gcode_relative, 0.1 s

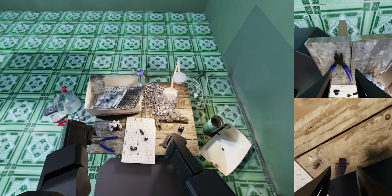R 347 -111 34, 1 -1 -100, -50 -87 0, 44. L 390 323 48, -2 -25 -97, 100 -7 0, 40. Base. Camera 219 25 798, 50 0 -86, 0 -100 0

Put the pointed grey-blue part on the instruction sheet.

T1 G91 G1 X-1.9 Y4.0 Z-3.3 A1.0 B0.4 C-1.4 S45.1
T2 G91 G1 X-0.1 Y-1.6 Z5.5 A-0.3 B0.0 C-0.2 S42.2
